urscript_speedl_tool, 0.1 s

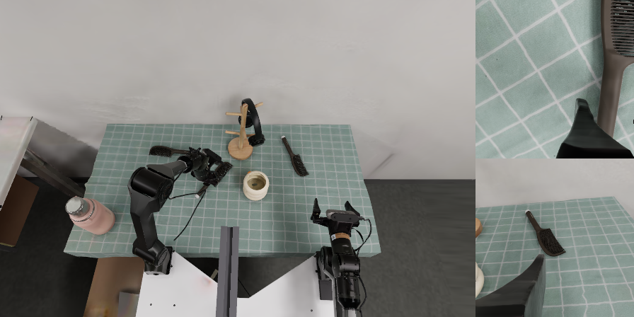R 329 889 295, 6 35 94, 100 3 -8, 100. L -129 1047 451, 1 100 9, 79 4 -61, 41. Camera 1099, 1 88 47, 100 -1 0

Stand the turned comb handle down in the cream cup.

speedl(in_tool([0.000, 0.000, 0.000, 0.00, 0.00, 0.00]), a=5) # right
rq_move(0) # right
speedl(in_tool([0.017, 0.010, 0.004, -0.05, -0.20, 0.00]), a=5) # left
rq_move(148) # left
